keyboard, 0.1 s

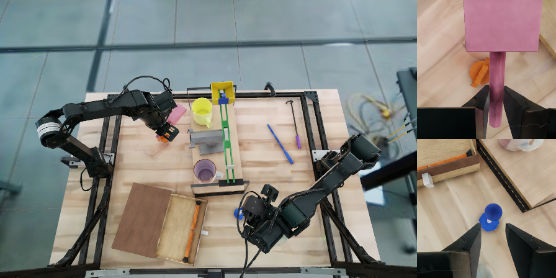R 123 892 121, -44 86 24, 48 0 88, 25. L -202 913 443, 12 99 11, 78 -2 -63, 14. Camera 1036, -2 92 40, 100 2 0

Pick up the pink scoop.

L> d11 r11 s10 i1 e3 l1 x14
